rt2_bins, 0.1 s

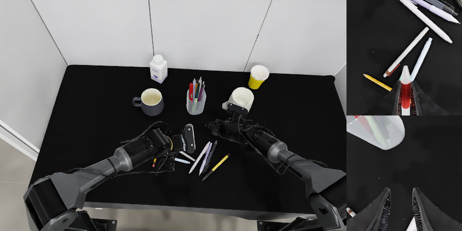R 351 -100 88, 53 34 -78, -6 -90 -43, 23. L 248 55 124, 29 -19 -94, -95 -17 -26, 9. Camera -48 51 900, 48 0 -88, 2 -100 1

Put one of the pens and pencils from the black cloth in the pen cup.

0 124 127 126 128 136 125 196 134 126 133 121 125 134 255
